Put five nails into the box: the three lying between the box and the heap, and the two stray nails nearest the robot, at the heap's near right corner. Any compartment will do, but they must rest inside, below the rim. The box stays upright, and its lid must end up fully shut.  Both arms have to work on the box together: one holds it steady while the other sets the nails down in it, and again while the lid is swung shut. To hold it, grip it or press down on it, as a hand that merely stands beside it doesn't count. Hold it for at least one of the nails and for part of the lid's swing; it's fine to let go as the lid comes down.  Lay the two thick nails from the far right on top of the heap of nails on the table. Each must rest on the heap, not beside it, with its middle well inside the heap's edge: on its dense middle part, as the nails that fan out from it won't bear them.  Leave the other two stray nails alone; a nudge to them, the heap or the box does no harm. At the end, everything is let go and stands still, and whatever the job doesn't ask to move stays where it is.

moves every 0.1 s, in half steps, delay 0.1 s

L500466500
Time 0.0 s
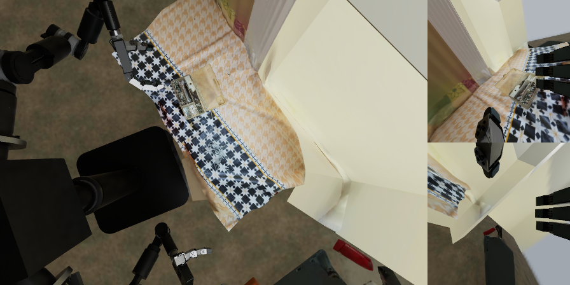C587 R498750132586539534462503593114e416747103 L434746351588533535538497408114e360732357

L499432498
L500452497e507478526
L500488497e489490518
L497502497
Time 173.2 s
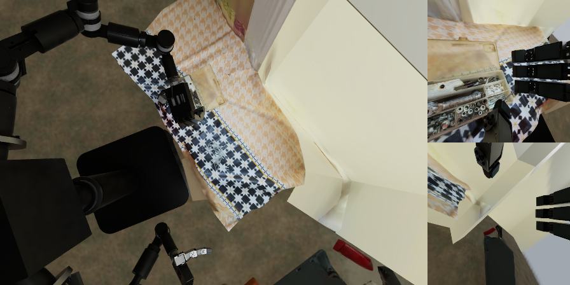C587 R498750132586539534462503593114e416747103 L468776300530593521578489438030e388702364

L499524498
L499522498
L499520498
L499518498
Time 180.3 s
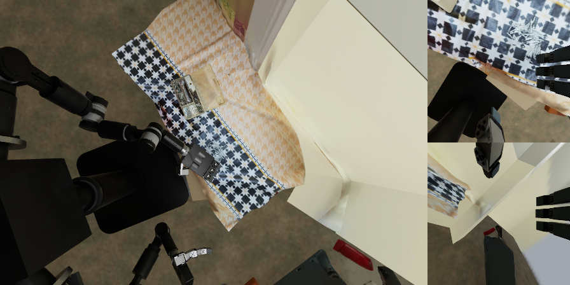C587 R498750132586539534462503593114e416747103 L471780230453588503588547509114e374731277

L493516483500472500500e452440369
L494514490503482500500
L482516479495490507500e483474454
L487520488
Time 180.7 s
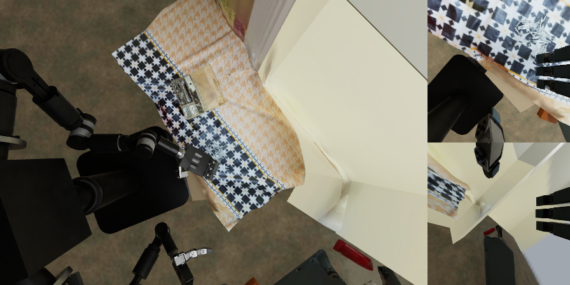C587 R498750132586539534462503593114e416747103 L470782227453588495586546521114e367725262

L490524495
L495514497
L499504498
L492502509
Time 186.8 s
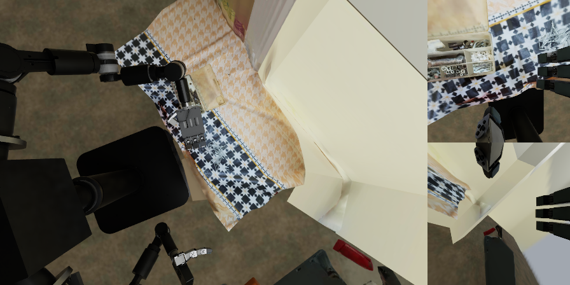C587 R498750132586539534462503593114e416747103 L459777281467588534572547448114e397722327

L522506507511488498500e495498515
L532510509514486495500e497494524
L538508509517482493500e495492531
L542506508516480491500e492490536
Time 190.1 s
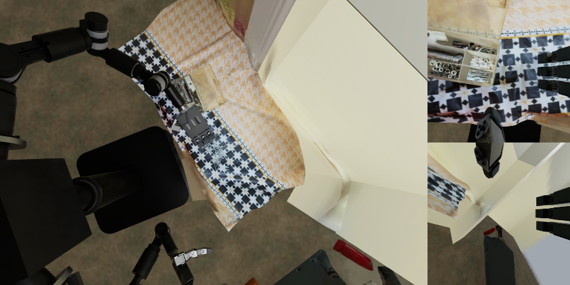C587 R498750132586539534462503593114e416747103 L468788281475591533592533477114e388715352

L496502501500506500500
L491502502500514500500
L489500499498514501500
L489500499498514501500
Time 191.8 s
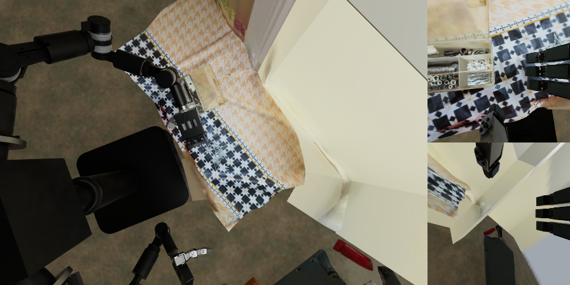C587 R498750132586539534462503593114e416747103 L464788282486590540582534454081e393714348

L507468502
L504466502
L501466502
L501480502
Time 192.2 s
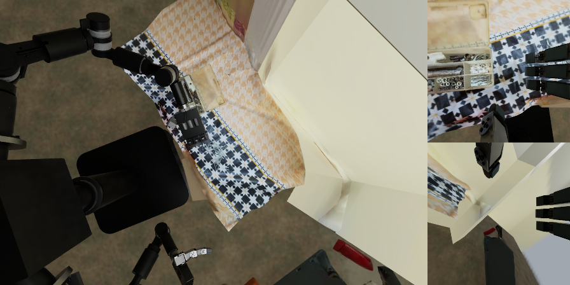C587 R498750132586539534462503593114e416747103 L465780281485591539582533454080e394712349

L501496502
hold
hold
L502500499499498498500e498502501
L506502492e499504498
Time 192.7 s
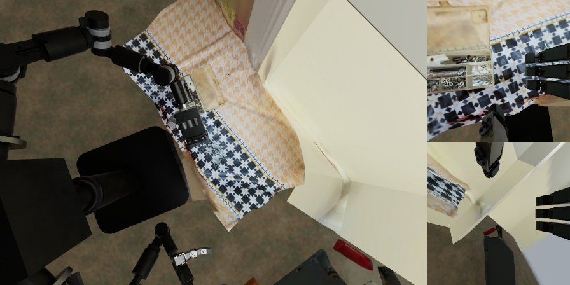C587 R498750132586539534462503593114e416747103 L466779282486591539583533454080e394711350

L512504484497494497500e501506492
L519504473496492495500e499508490
L523506466495490494500e502510485
L529506461492486494500e501512480
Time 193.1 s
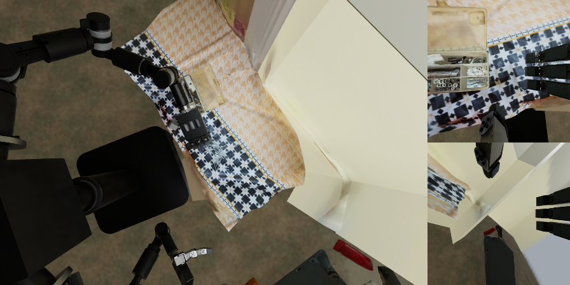C587 R498750132586539534462503593114e416747103 L470780277487592536586529458080e394713348

L533508455491484492500e501516477
L536508450492484491500e502516475
L539508447492480491500e502518469
L542508447489478491500e499520469
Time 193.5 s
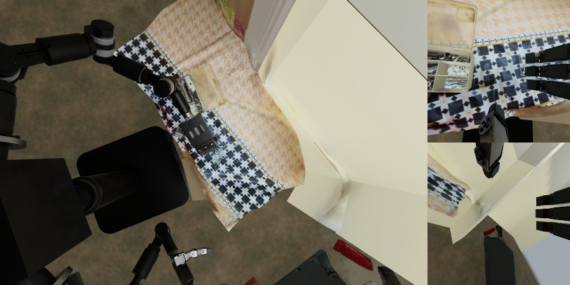C587 R498750132586539534462503593114e416747103 L478781267488595528593521468080e394716343

L542508447488476489500e498520464
L540506446488474489500e497522463
L540506449489474491500e497522460
L538504453489470491500e497522457
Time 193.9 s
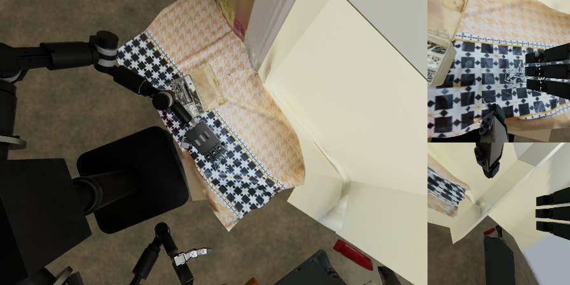C587 R498750132586539534462503593114e416747103 L486783257491598519598512483080e394720336

L535504456489468491500e494522457
L532504461491468492500e493522453
L526504466491466492500e490520453
L524504476494466490500e486524451
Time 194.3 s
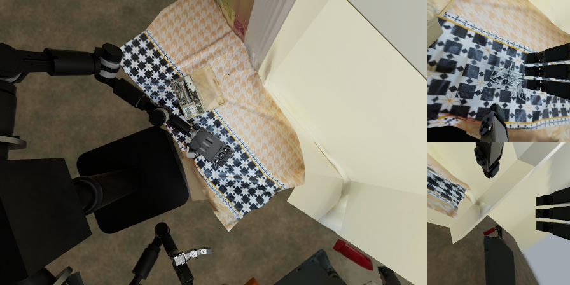C587 R498750132586539534462503593114e416747103 L495784248495599510600504509080e393725325

L514506477490464495500e485522449
L510506484493464495500e485518449
L501506489492464497500e483516451
L493506495492464497500e482514452
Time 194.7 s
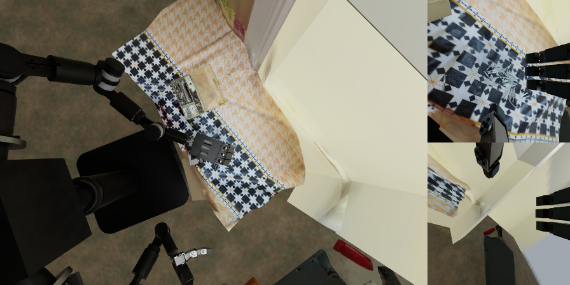C587 R498750132586539534462503593114e416747103 L497785245497600503595502532080e390728316

L486506499495464497500e482512452
L480506504496462498500e482510452
L473506508496462498500e482510452
L467506511497464500500e479508455
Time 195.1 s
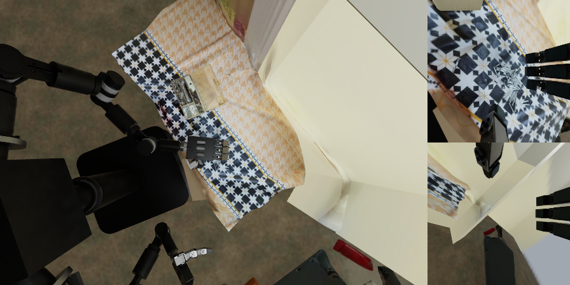C587 R498750132586539534462503593114e416747103 L494786245499600499582502557080e386731306

L460506512498466501500e479508458
L455506513497468503500e478506460
L451504514497468503500e481504463
L449504515500470503500e481502463
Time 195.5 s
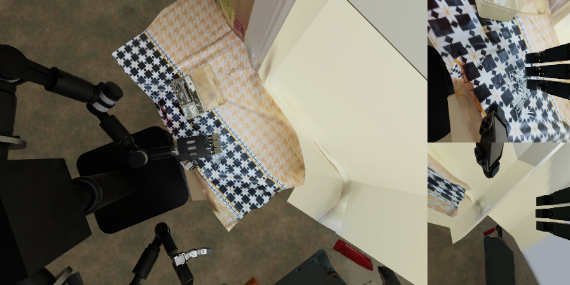C587 R498750132586539534462503593114e416747103 L485788248498600497565504576080e382732296

L449504515500472503500e482502465
L448504514500474503500e484500469
L450500512500476503500e486500472
L454500511500478503500e486500475
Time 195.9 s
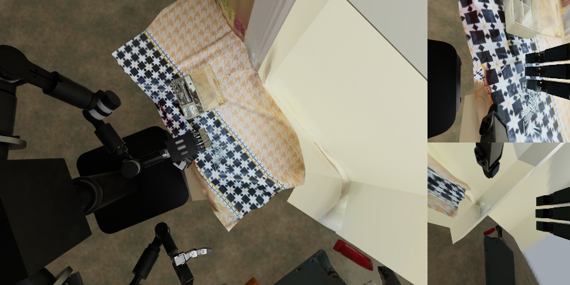C587 R498750132586539534462503593114e416747103 L473788252497600496546505589080e378732289

L458502510500482503500e487500479
L463500509500484503500e488500484
L468500506500488503500e491500487
L477500504500492503500e495500491
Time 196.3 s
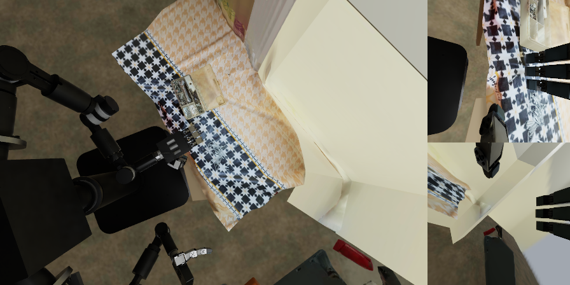C587 R498750132586539534462503593114e416747103 L466788253495600496536506593080e376732285

L486502505501494502500e498500494
L494500502e499500496
hold
hold
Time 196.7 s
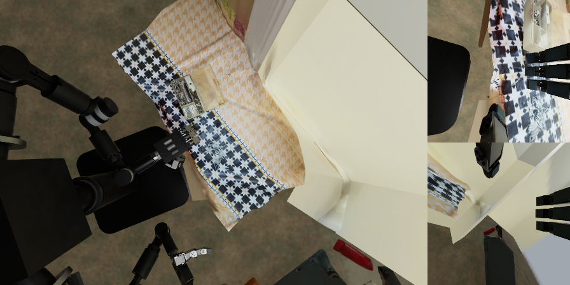C587 R498750132586539534462503593114e416747103 L464788254495600496533505594080e376732283

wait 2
L493512501498496501500
L490524501498492501500
L490524501500490500500
L490522498
L490522495
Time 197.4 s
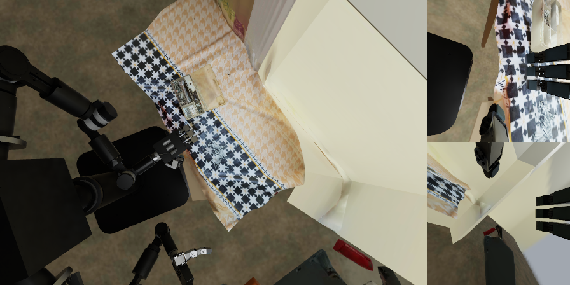C587 R498750132586539534462503593114e416747103 L461794254495600495528506596080e375729278

L493520495
L499510498
L499504498
L494502500498508501500
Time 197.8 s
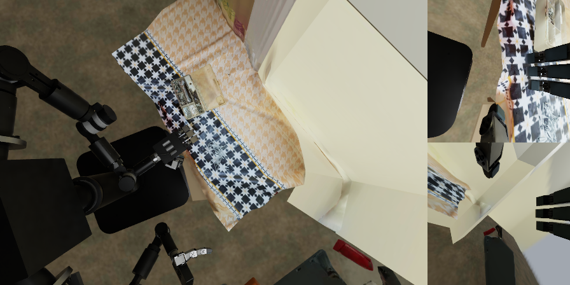C587 R498750132586539534462503593114e416747103 L461795253495600496528505596080e375729276

L490502501498516501500
L488504505500516500500
L488502505500516500500
L488502505500516500500
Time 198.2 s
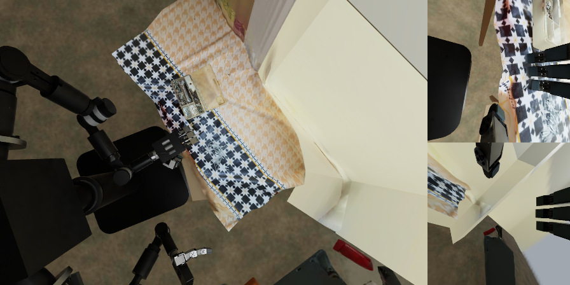C587 R498750132586539534462503593114e416747103 L460795253495600496538506592080e372734285

L488504505500516500500
L490502504500518500500
L490502504498518501500
L487504506498524501500
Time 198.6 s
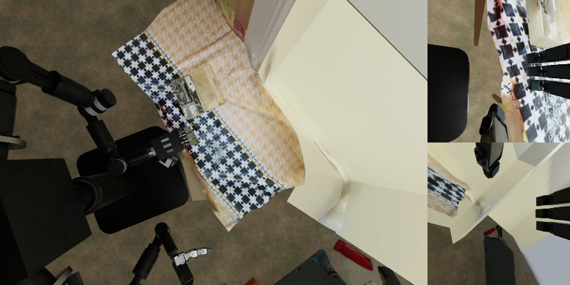C587 R498750132586539534462503593114e416747103 L458795254494600497550506587080e371738298

L484504509500532500500
L482502510500534500500
L484502512500532500500
L486502512500532500500
